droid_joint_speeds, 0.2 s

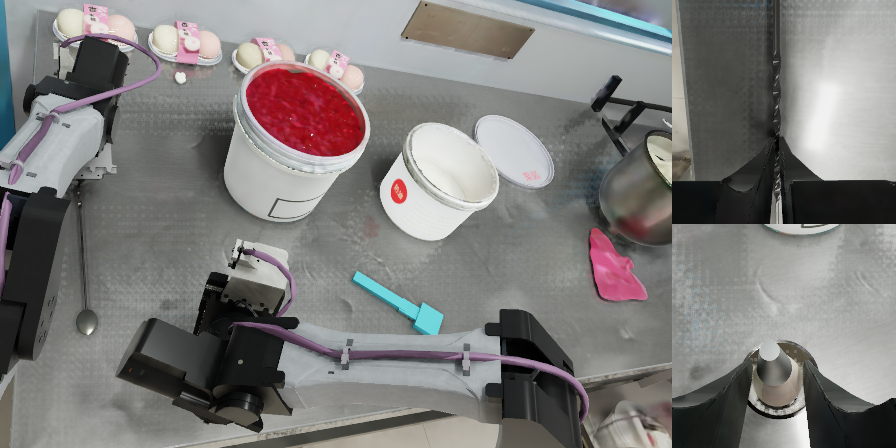R joints 64 121 85 -44 69 76, 308 -2 81, 87 -34 -35, -35 -94 6, 37. L joints -15 141 120 -39 -9 -16, 556 183 18, 52 3 -85, 7 -100 1, 3. Camera 12 196 704, 50 -45 -74, -23 -89 38

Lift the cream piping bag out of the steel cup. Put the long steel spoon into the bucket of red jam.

[-0.01, 0.00, 0.00, 0.03, -0.01, -0.01, 0.64, 0.00, -0.01, -0.02, 0.03, 0.00, 0.00, 1.00]
